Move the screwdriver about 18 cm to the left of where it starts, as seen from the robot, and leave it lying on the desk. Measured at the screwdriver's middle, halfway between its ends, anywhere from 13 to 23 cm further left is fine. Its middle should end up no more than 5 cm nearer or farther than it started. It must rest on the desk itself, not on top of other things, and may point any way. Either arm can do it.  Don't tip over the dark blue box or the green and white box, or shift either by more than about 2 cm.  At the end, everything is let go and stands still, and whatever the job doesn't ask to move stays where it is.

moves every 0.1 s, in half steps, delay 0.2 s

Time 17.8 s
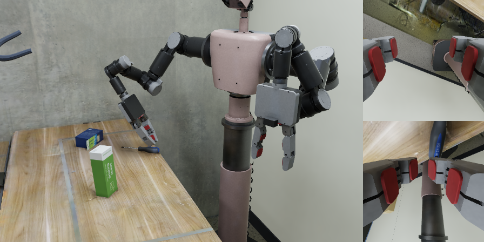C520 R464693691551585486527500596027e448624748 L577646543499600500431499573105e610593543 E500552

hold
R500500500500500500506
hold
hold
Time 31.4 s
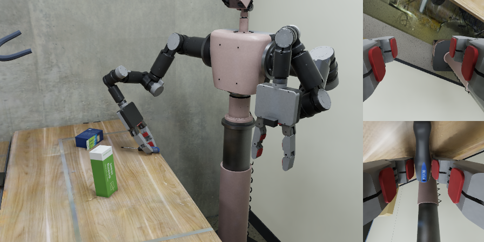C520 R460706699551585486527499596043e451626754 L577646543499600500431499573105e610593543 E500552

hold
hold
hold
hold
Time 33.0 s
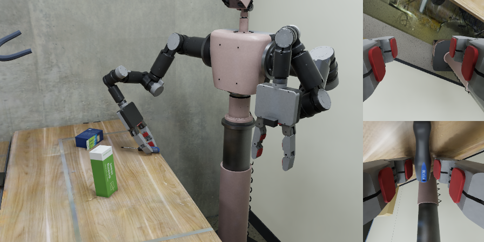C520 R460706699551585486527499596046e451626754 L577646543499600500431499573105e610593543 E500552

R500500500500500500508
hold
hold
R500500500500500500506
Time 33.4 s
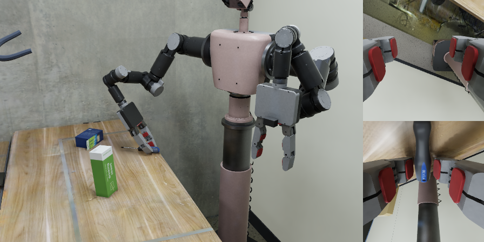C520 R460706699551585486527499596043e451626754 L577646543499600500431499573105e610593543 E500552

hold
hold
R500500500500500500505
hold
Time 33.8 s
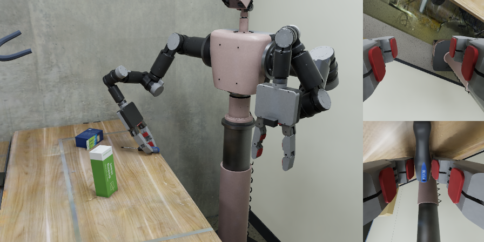C520 R460706699551585486527499596043e451626754 L577646543499600500431499573105e610593543 E500552

hold
R500500500500500500505
hold
hold
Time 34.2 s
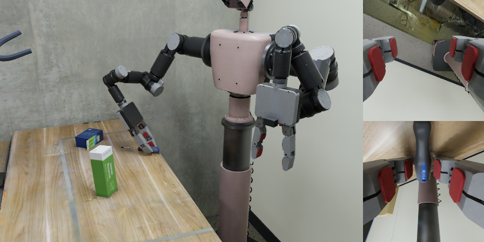C520 R460706699551585486527499596046e451626754 L577646543499600500431499573105e610593543 E500552

R500500500500500500506
hold
hold
R500500500500500500506
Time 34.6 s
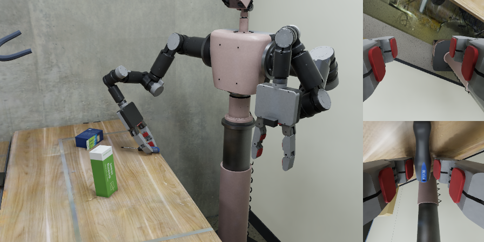C520 R460706699551585486527499596042e451626754 L577646543499600500431499573105e610593543 E500552

hold
hold
R500500500500500500505
hold
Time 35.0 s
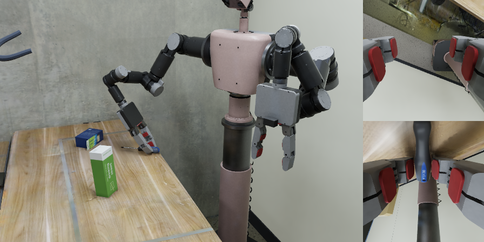C520 R460706699551585486527499596043e451626754 L577646543499600500431499573105e610593543 E500552

hold
R500500500500500500505
hold
hold
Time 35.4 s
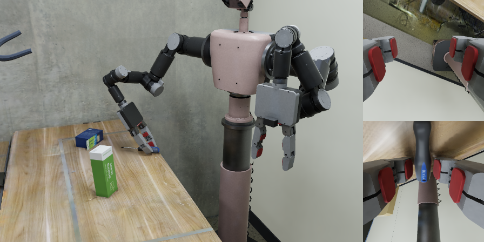C520 R460706699551585486527499596046e451626754 L577646543499600500431499573105e610593543 E500552

R500500500500500500506
hold
hold
R500500500500500500508
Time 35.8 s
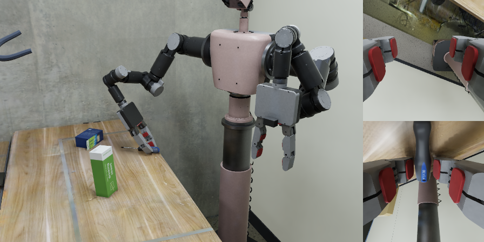C520 R460706699551585486527499596042e451626754 L577646543499600500431499573105e610593543 E500552

hold
hold
R500500500500500500506
hold
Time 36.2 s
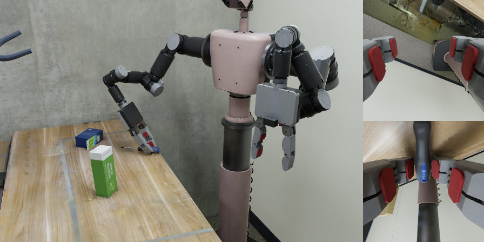C520 R460706699551585486527499596044e451626754 L577646543499600500431499573105e610593543 E500552

hold
R500500500500500500508
hold
hold
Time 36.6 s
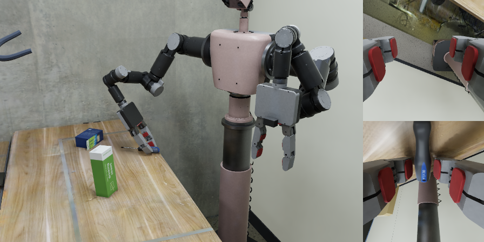C520 R460706699551585486527499596045e451626754 L577646543499600500431499573105e610593543 E500552

R500500500500500500507
hold
hold
R500500500500500500508
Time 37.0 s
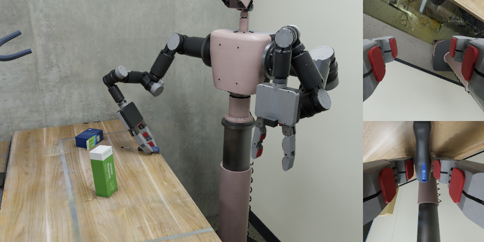C520 R460706699551585486527499596042e451626754 L577646543499600500431499573105e610593543 E500552

hold
hold
R500500500500500500507
hold
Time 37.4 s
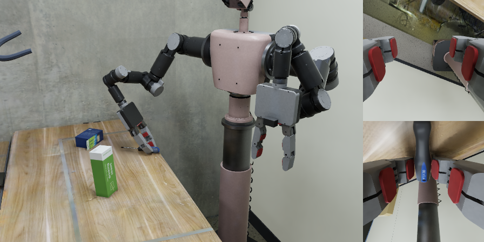C520 R460706699551585486527499596043e451626754 L577646543499600500431499573105e610593543 E500552

hold
R500500500500500500506
hold
hold
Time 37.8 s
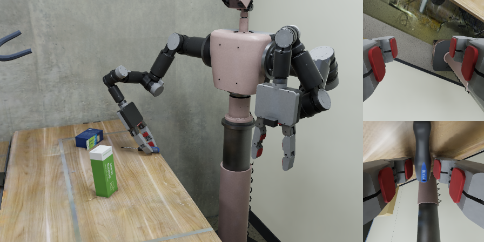C520 R460706699551585486527499596045e451626754 L577646543499600500431499573105e610593543 E500552

R500504500500500500506
hold
hold
R500504500
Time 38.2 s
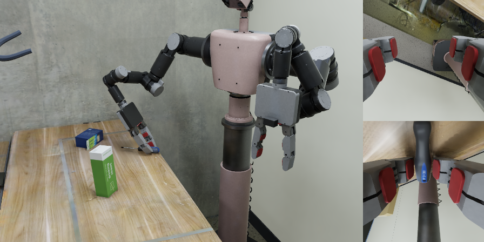C520 R460706698551585486528500596043e451626754 L577646543499600500431499573105e610593543 E500552

R500504500
R501504501500500500505
R501502501
R503504503
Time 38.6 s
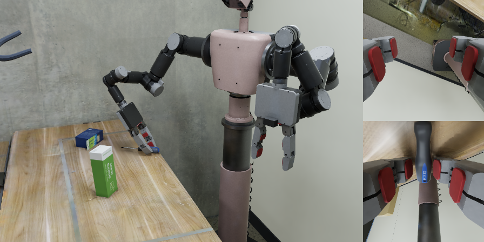C520 R460706698551585485528500596045e451626754 L577646543499600500431499573105e610593543 E500552

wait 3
R500498500
R500496500
R499496501
hold
R500502500
hold
R500502500
R500504500
R500504500500500500495
R500502500500500500495
R503504503501500499491
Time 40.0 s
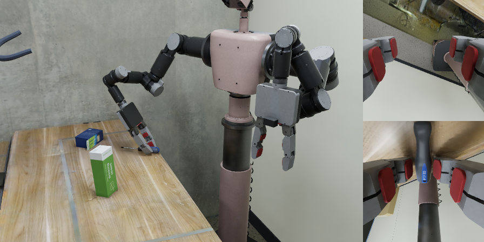C520 R460706698551585485528500596041e451627754 L577646543499600500431499573105e610593543 E500552

R500500500500500500492
R500500500500500500507
hold
hold
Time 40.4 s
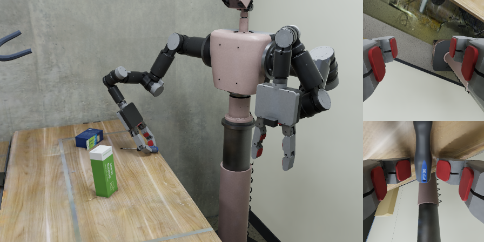C520 R460707699551585486528499596026e451627754 L577646543499600500431499573105e610593543 E500552

R500502500500500500506
hold
hold
R500500500500500500505
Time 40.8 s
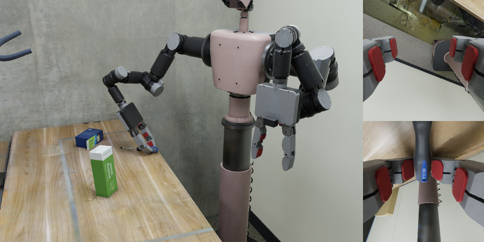C520 R460707699551585486528499596026e451627754 L577646543499600500431499573105e610593543 E500552

hold
hold
hold
hold
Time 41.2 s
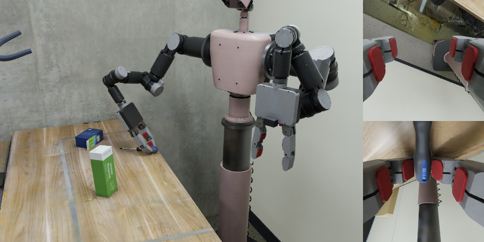C520 R460707699551585486528499596026e450626754 L577646543499600500431499573105e610593543 E500552

hold
R500484497
R501468499
R506456481
R511446461
R510464460
R510482463
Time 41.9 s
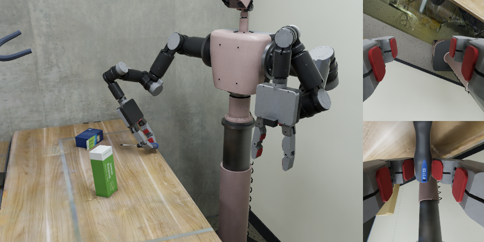C520 R461700697551585486529498596026e450625752 L577646543499600500431499573105e610593543 E500552

R505492480
R503498494
hold
hold
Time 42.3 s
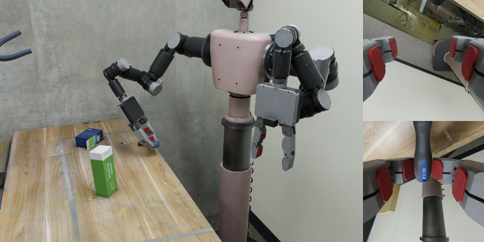C520 R463696690551585486528499596026e449624748 L577646543499600500431499573105e610593543 E500552

R504500487
R510500474
R521498448
R527498430
R536498408
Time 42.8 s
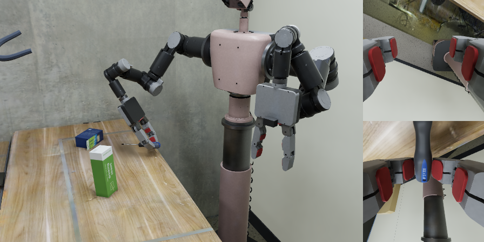C520 R465696687551585486528499596026e449624744 L577646543499600500431499573105e610593543 E500552

R541498397
R540502401499498501500
R534508417
R526520440
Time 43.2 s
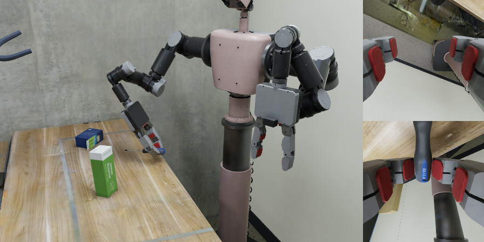C520 R472696667551585486528499596026e451623731 L577646543499600500431499573105e610593543 E500552

R518532457
R511536477
R507532490
R501526499
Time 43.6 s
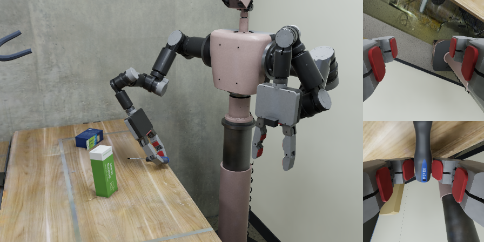C520 R476701655551585486528499596026e454621721 L577646543499600500431499573105e610593543 E500552

R501518501
R501512501
R501508499
hold
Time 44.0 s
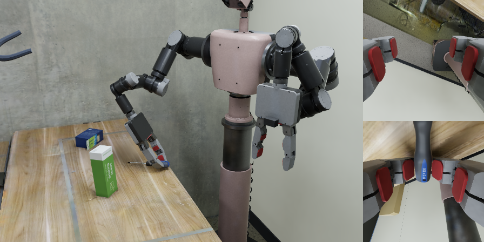C520 R476706654551585486528500596026e454621720 L577646543499600500431499572105e610593543 E500552

hold
hold
hold
R500500500500500500538
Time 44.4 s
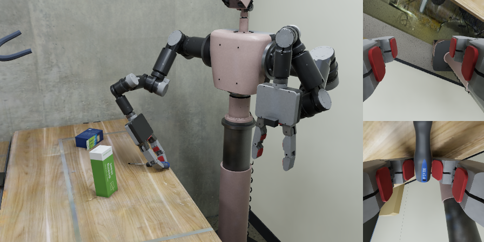C520 R477707654551585486528499596026e455621720 L577646543499600500431499572105e610593543 E500552

R500500500500500500538
R501498501500500500513
hold
R494492503500500500540
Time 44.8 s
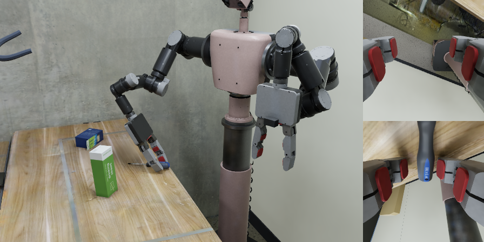C520 R476706653551585485528500596059e454621720 L577646543499600500431499572105e610593543 E500552

R489484503500500500540
R480468506500500500521
R475456506500500500507
R469450507
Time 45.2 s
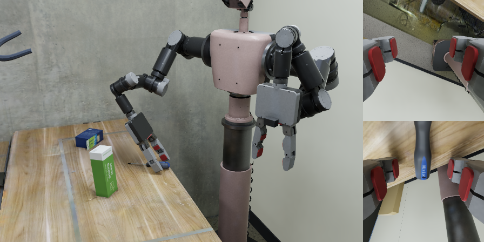C520 R476704654551585486527500596102e454620720 L577646543499600500431499572105e610593543 E500552

R465444508
R469454507
R475462504
R483474503
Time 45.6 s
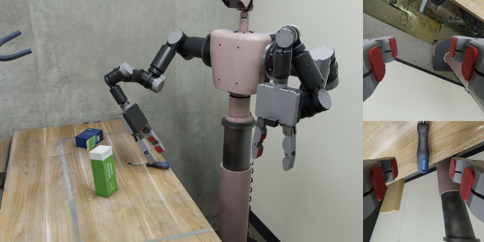C520 R470693656551585486527500596106e450615720 L577646543499600500431499572106e610593543 E500552

R490484502
R496492502
hold
hold
